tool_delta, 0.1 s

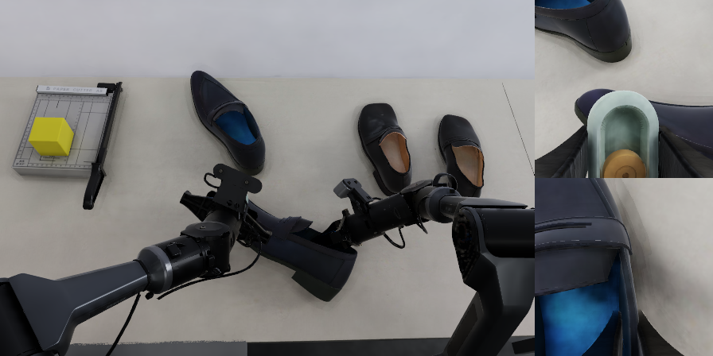R 134 815 287, -78 61 -14, 50 75 43, 7. L -37 727 324, 11 77 63, 90 19 -39, 42. Camera 859, 3 88 47, 100 -4 0

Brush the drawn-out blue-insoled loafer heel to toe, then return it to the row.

R500500500500500500493 L501472518500494495458
